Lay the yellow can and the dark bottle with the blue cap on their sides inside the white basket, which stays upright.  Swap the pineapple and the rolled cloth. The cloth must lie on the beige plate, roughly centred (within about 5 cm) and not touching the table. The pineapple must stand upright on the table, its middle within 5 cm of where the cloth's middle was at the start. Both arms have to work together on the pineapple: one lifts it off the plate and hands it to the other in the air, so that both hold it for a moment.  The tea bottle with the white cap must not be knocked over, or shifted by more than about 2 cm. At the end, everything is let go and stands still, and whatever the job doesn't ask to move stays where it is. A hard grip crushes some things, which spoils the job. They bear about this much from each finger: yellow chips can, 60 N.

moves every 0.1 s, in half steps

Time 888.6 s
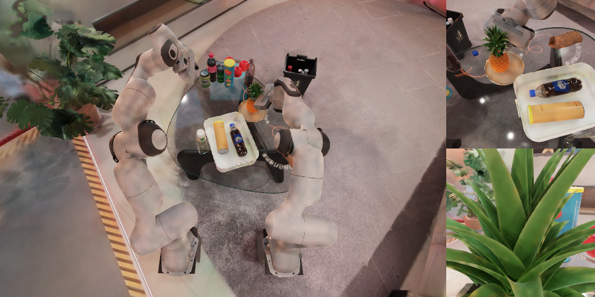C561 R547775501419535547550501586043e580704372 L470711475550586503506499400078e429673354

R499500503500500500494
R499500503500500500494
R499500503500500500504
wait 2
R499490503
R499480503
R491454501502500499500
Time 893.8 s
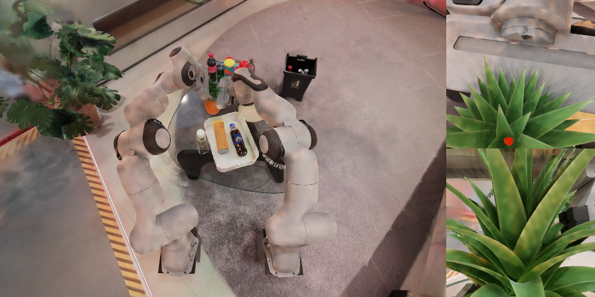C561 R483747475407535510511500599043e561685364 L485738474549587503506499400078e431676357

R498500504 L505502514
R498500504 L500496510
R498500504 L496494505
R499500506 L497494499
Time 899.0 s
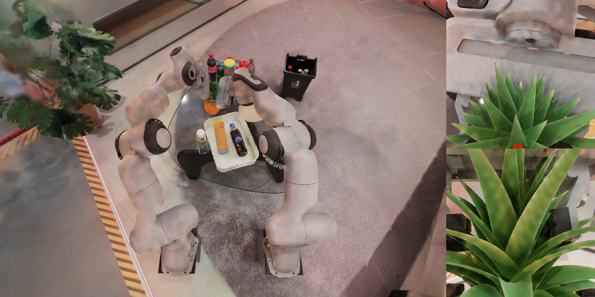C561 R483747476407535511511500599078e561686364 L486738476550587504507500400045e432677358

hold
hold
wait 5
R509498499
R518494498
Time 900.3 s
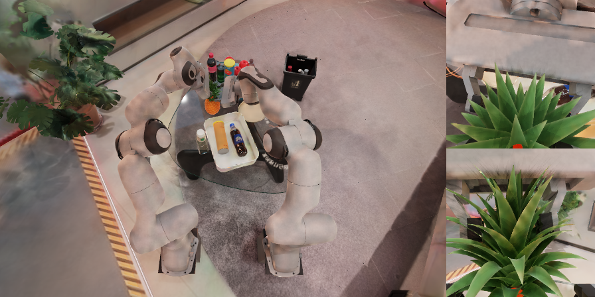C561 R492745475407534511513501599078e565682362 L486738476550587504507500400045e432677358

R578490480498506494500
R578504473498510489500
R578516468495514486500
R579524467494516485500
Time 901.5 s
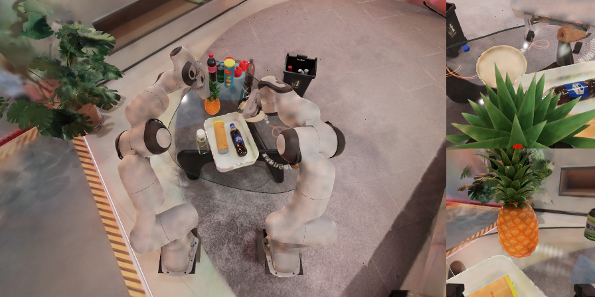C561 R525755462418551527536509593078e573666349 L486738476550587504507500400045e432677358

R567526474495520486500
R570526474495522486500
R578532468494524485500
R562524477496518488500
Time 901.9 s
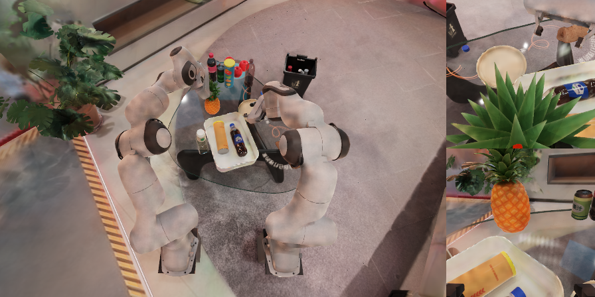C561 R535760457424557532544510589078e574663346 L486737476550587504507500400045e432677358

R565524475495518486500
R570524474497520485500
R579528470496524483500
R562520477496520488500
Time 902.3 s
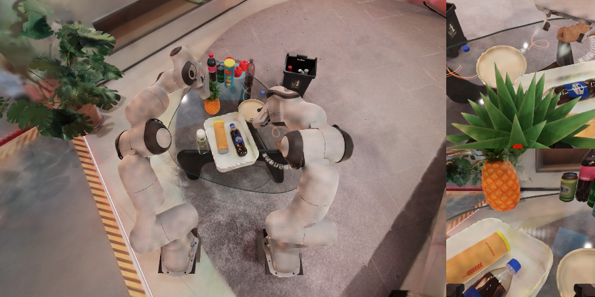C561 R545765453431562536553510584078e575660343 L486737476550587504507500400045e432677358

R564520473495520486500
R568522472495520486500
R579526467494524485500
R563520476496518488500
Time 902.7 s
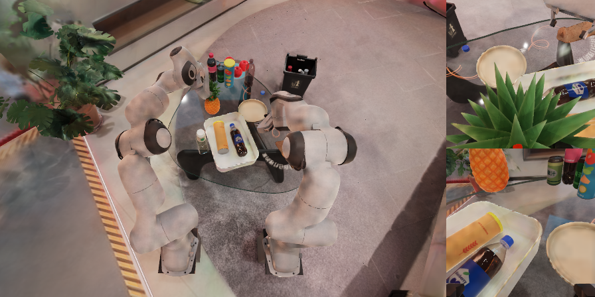C561 R554770447438568539561510579078e576659341 L486737476550587504507500400045e432677358

R567520474495520486500
R568520472495520486500
R578524468494524485500
R562516477496518488500
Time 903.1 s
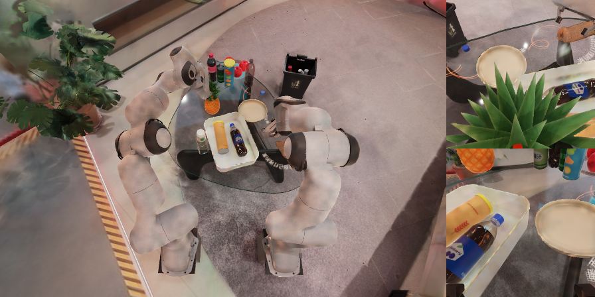C561 R563774441446573541568509573078e577658339 L486737476550587504507500400045e432677358

R564516473495520486500
R568516472495520486500
R578522466494524485500
R562514474496518488500
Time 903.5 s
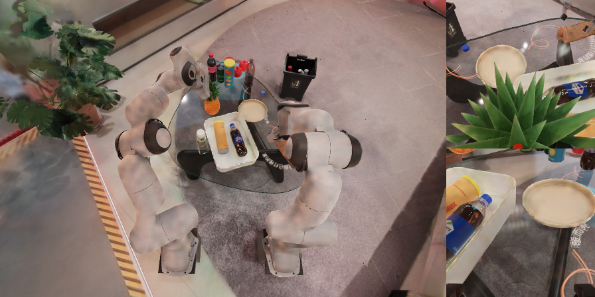C561 R573778436454578543575508566078e577657338 L486738476550587503507500400045e431677358

R566516472495520486500
R570516471495520486500
R575518468494522485500
R561512475496518488500
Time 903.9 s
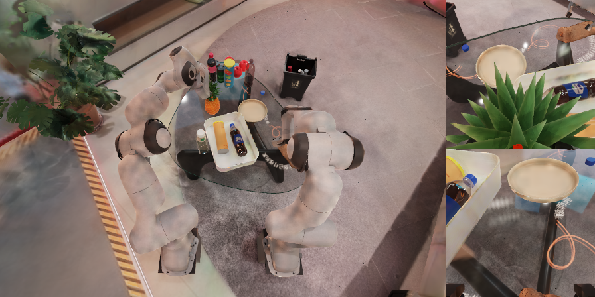C561 R582783429462582543581506559078e578656337 L486737475550587504507500400045e432677358

R556510479496516488500
R549506483498516489500
R549504486498514489500
R544502489498512489500
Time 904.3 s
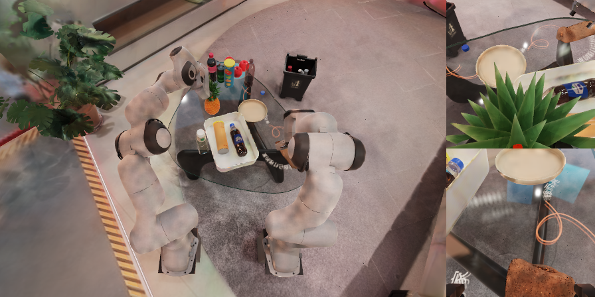C561 R588785425469585543584504554078e579656337 L486737475550587503507500400045e432677358

R539500493499512491500
R532498497500510493500
R527496501500510493500
R526496502501508494500
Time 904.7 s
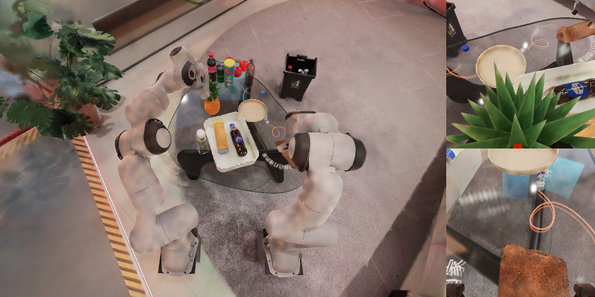C561 R591787422472586542586503551078e579656337 L486737475550587503507500400045e432677358

R526496502501508494500
R527496501501508494500
R527496503503508493500
R522494507503506493500
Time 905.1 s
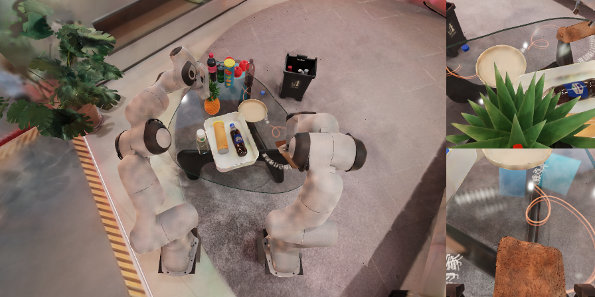C561 R593788421474587542587503548078e580656337 L486737475550587503507500400045e432677358

R517492510503504493500
R513490513504502495500
R513490513504502495500
R513490513504502495500
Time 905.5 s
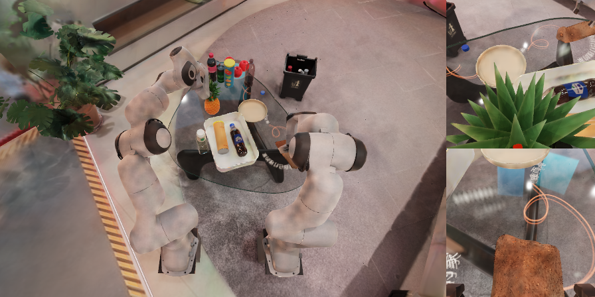C561 R594787421475587542588502548078e580656336 L486737475550587503507500400045e432677358

R512492514
R506494513
R504496512
R500500510
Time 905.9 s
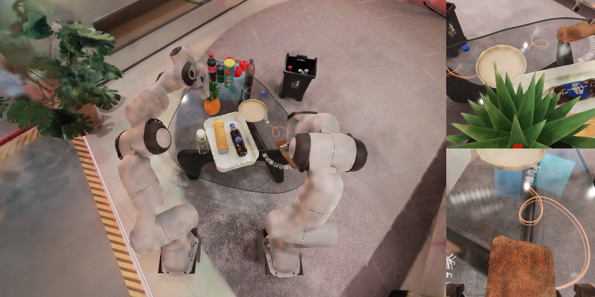C561 R595786421476587544588500547078e580656336 L486737475550587504507500400045e432677358

R498502508
R499504506
R498506504
R498506501
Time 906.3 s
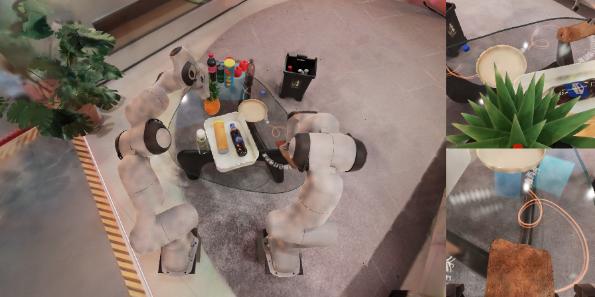C561 R595786422477587544588500547078e579656336 L486737475550587504507500400045e432677358

R500506500
R500506500
R501506502
R501506502
R501506502
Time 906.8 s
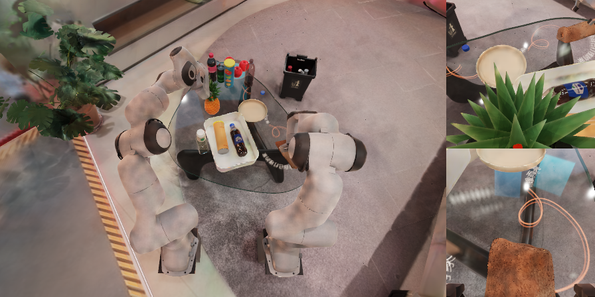C561 R595786422477587544588500547078e579656336 L486737475550587504507500400045e432677358

hold
hold
hold
hold
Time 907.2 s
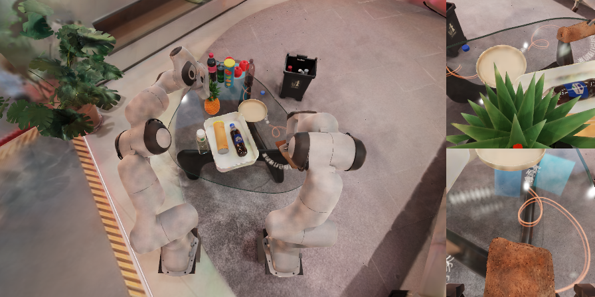C561 R595787422477587544588500547078e579656337 L486737475550587504507500400045e432677358

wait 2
R496520505500502500500
R492544513
R487564523
R485574532
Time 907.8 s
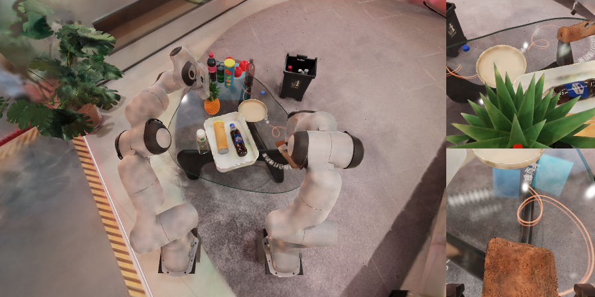C561 R595791423477586545589500546078e580659341 L486737475550587504507500400045e432677358

R483572536
R487554531
R489540527
R490528524
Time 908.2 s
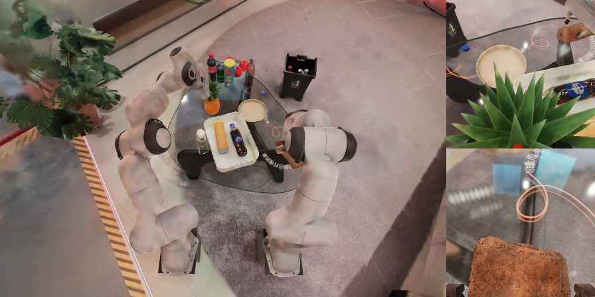C561 R593800427477587543589500546078e580665348 L486737475550587504507500400045e432677358

R490522521
R490518517
R490516514
R492514513
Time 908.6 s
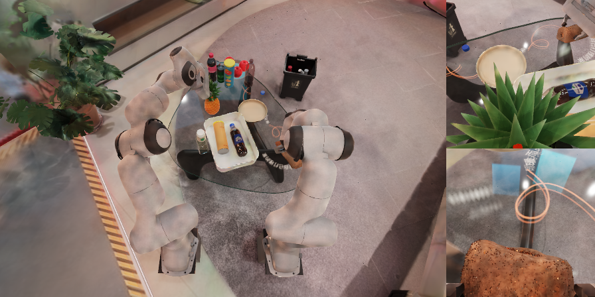C561 R592803429477587544589500546078e580668351 L486737475550587504507500400045e432677358

R492512513
R492514513
R491512511
R492508510
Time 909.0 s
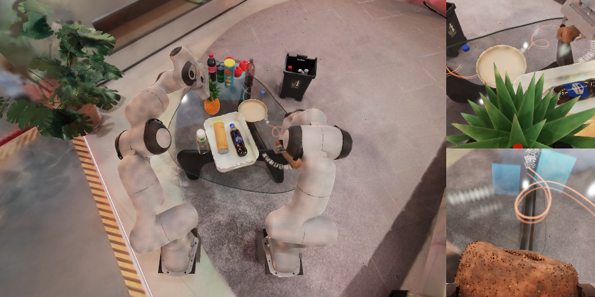C561 R592805430477587544589500546078e580669353 L486737475550587504507500400045e432677358

R493504507
R495500506
R496498505
R496498505
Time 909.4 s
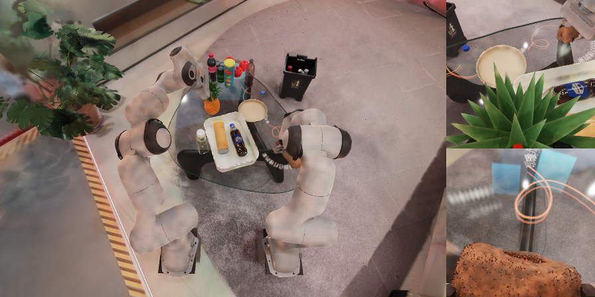C561 R591806430477587544589500546078e580670353 L486737475550587504507500400045e432677358

R495498503
hold
hold
hold
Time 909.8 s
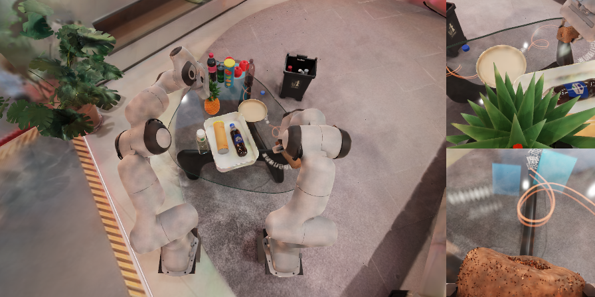C561 R590805431477587544588500547078e580670353 L486737475550587504507500400045e432677358

R504500499
R504500499
R504500499
hold
hold
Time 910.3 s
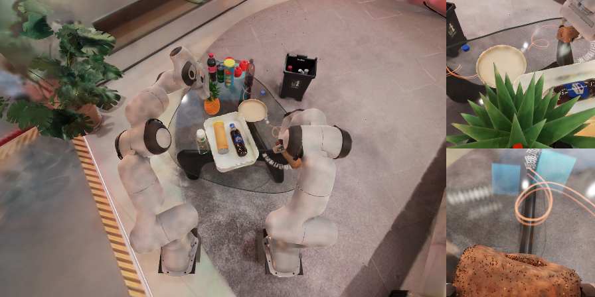C561 R591805431478587544589500546078e580670353 L486737475550587504507500400045e432677358

hold
hold
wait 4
R500500500498502501494
R500500500498502501494
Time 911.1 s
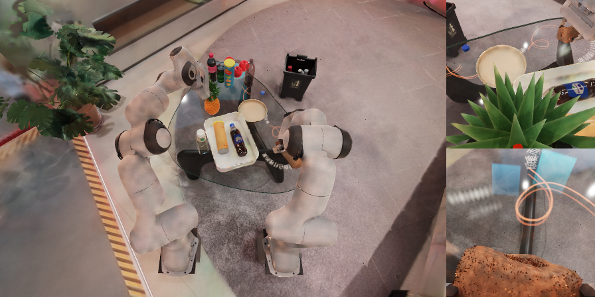C561 R591805431477587544589500546071e580670353 L486737475550587504507500400045e431677358

R500500500498502501489
R500500500498502501489
R500500500498502501489
R500500500498502501489
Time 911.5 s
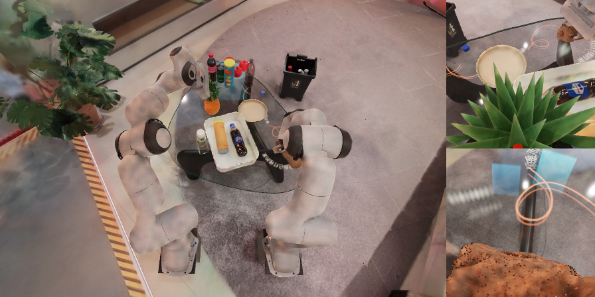C561 R591805431477587544589500546059e580670353 L486737475550587504507500400045e431677358

R500500500498502501494
R500500500500500500494
R500500500500500500494
R500500500500500500504
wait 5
R500488500
R498478501
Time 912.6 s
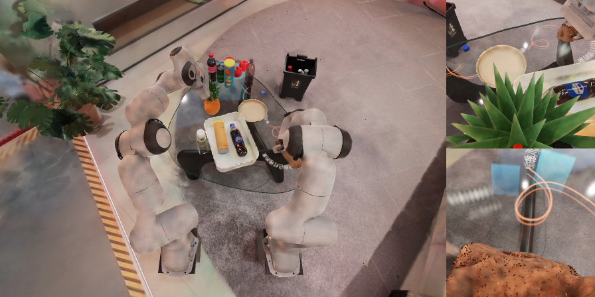C561 R591805431477587544589500545059e580670353 L486737475550587504507500400045e431677358

R500450500
R500424500
R497394499
R494374492
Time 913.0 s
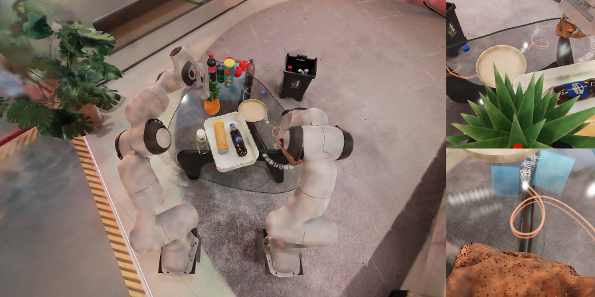C561 R592798434477587544589501545059e580667350 L486737475550587504507500400045e431677358

R480374499503506501500
R465382509503512501500
R447410525504518499500
R436436537504520499500
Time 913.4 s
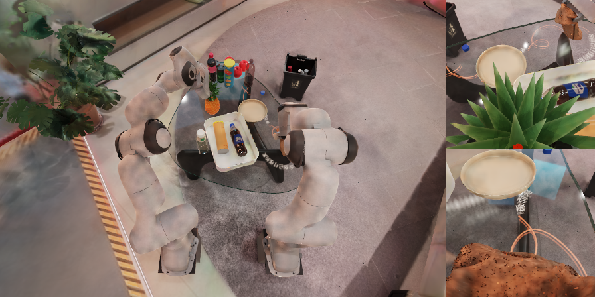C561 R588782439479585548592501539059e577660343 L486737475550587504507500400045e432677358

R431458545504520499500
R450474537503514498500
R453478545506514498500
R453482552506514498500
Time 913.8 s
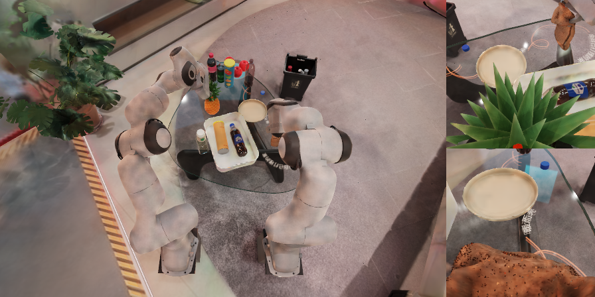C561 R579777445482584551595501532059e572660343 L486737475550587504507500400045e432677358

R444482563507516500500
R450486554506514498500
R442486557508512497500
R439484556508510497500
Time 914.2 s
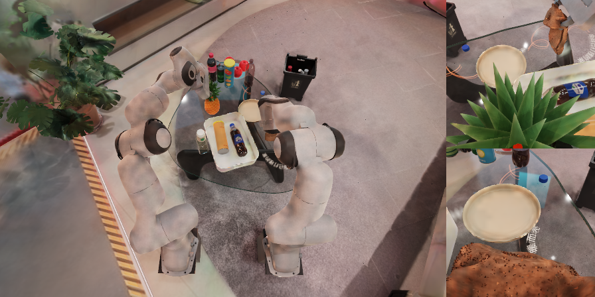C561 R571774453485582555597501525059e569663346 L486737475550587504507500400045e432677358

R433480561511510498500
R443482551509508499500
R444488556509506499500
R444492563509504499500
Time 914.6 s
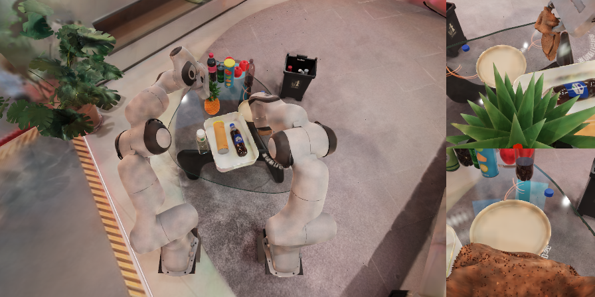C561 R562772461486580559598501522059e565666349 L486737475550587504507500400045e432677358

R444494570511504498500
R449504581508504497500
R457512590507504495500
R468518588505504497500
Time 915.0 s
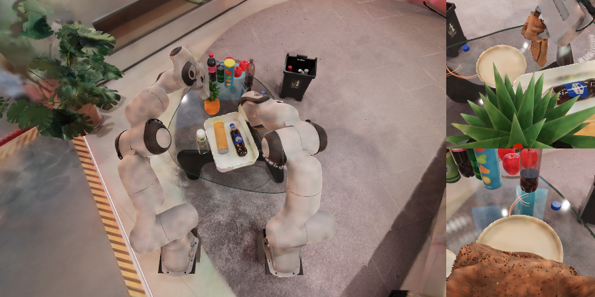C561 R554772471487578562598500520059e561672354 L486737475550587504507500400045e432677358

R475528590
R477534594
R484532589
R484540589
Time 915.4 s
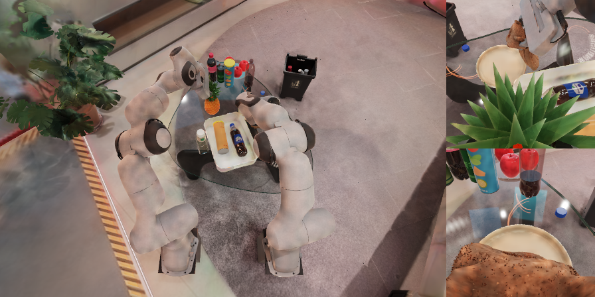C561 R551777482488578562598500519059e555681360 L486737475550587504507500400045e432677358

R482546587
R481546581
R480550584
R480552587
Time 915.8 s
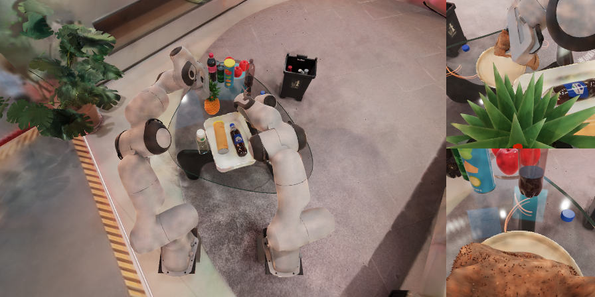C561 R550785492488578562598500519059e552693366 L486737475550587504507500400045e432677358

R479546582
R477544584505498497500
R478538581505498497500
R477532576505496497500
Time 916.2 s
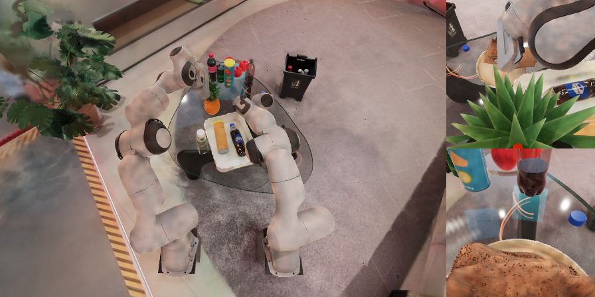C561 R548793502488578562598500519059e551707370 L486737475550587504507500400045e432677358

R480520560503496498500
R481512554
R484504547
R485498545
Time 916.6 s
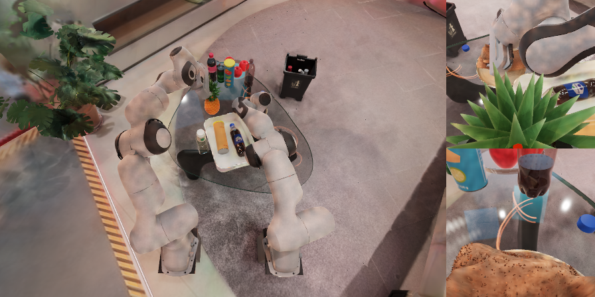C561 R547797508488578562598500519059e551718372 L486737475550587504507500400045e432677358

R485496542
R487496538
R490496531
R492496530
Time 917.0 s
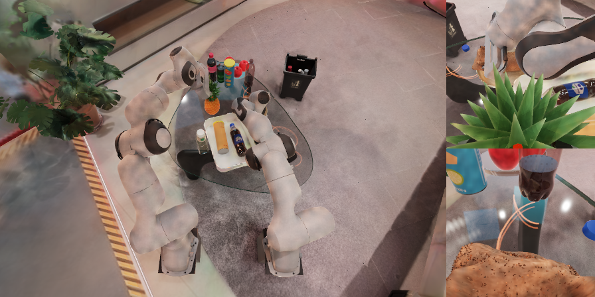C561 R545799511488578562598500519059e552725373 L486737475550587504507500400045e432677358

R492494530
R493492532
R495488525
R498488521
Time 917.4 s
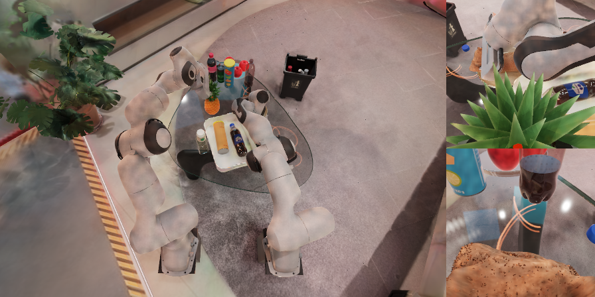C561 R545800514488578562598500519059e553730373 L486737475550587504507500400045e432677358

R497486517
R496484512
R498484511
R500484510
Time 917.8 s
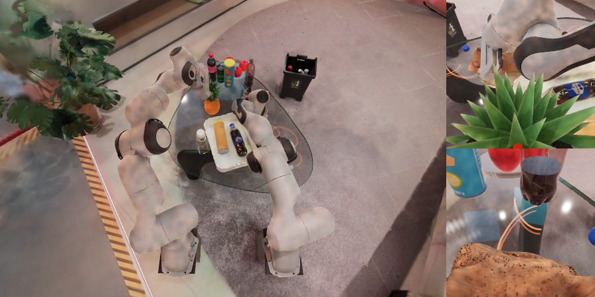C561 R545799514488577562598500520059e554732373 L486737475550587504507500400045e432677358

R498486508
R500492507
R499498503
hold
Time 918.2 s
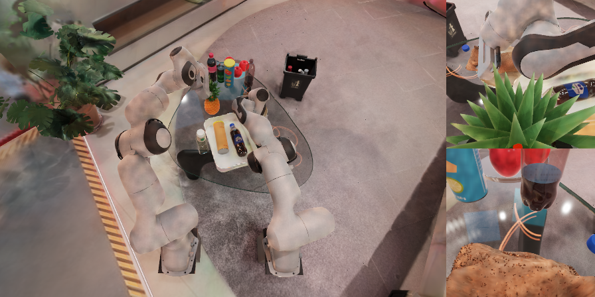C561 R544797515488577562598499520059e555733373 L486737475550587504507500400045e432677358

hold
hold
hold
hold
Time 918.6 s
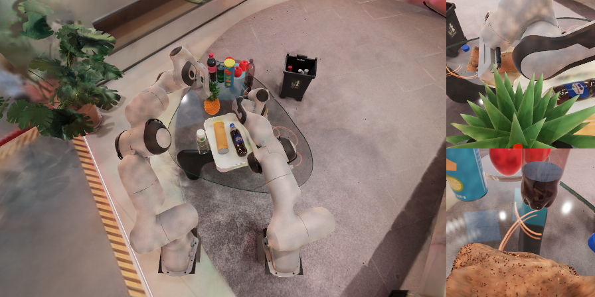C561 R544798515488577562598499520059e555733373 L486737475550587504507500400045e432677358

hold
R502498499502500499520
R502498499502500499520
R502498499502500499516
hold
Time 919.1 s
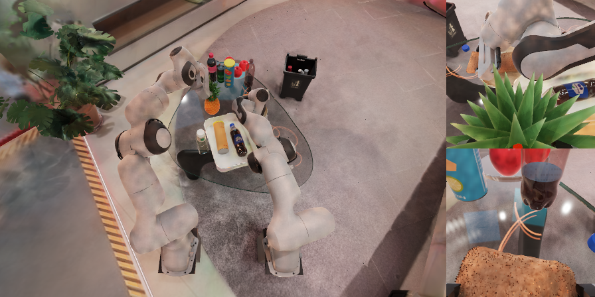C561 R544798515488577562598499520079e555733373 L486737475550587504507500400045e432677358

hold
hold
hold
hold
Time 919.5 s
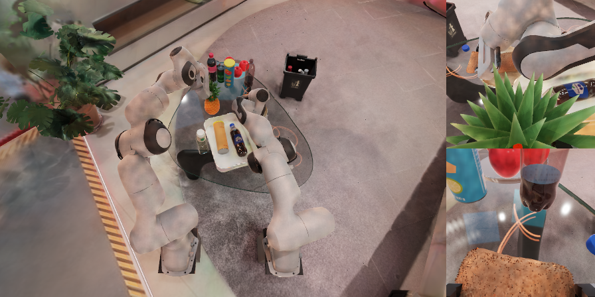C561 R545798516488577563598499520078e555733373 L486737475550587504507500400045e432677358

hold
hold
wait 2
R496498498
R496498498
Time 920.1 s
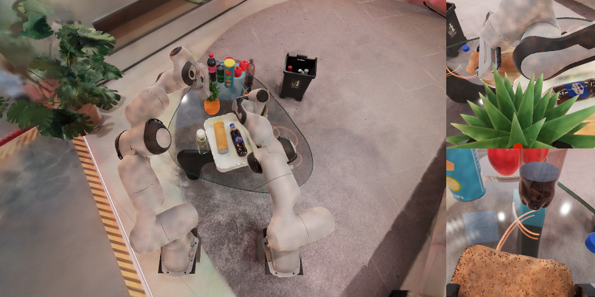C561 R545798515488577563598498520078e555733373 L486737475550587504507500400045e432677358

R497498499
hold
hold
hold
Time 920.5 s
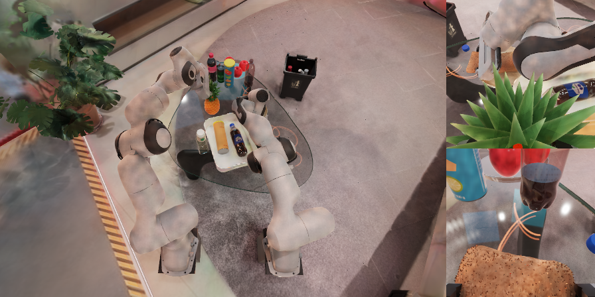C561 R545798515488577563598498520078e554733373 L486737475550587504507500400045e432677358

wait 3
R501492494
R503484486
R507464471
R511446456498504501500
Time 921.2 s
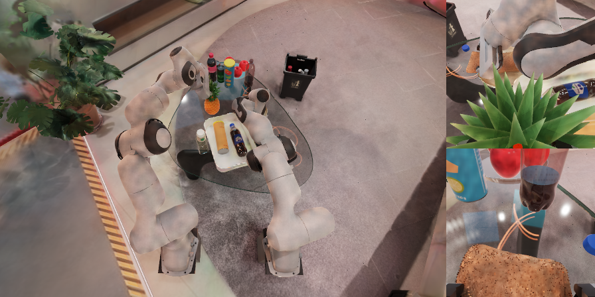C561 R545796514488576564598497521078e553727373 L486737475550587504507500400045e432677358

R530440441498508504500
R546440429495514506500
R548454436495514506500
R566468437495518506500 L512500496
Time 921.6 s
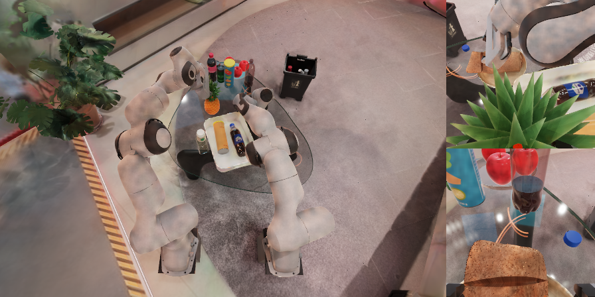C561 R550788507490577564599499517078e551711371 L486737475550587504507500400045e432677358

R578480441495522506500 L522500492497502499500
R591488445495524506500 L530500487
R574492459496520505500 L525502487
R577490464499520506500 L539502478494502499500
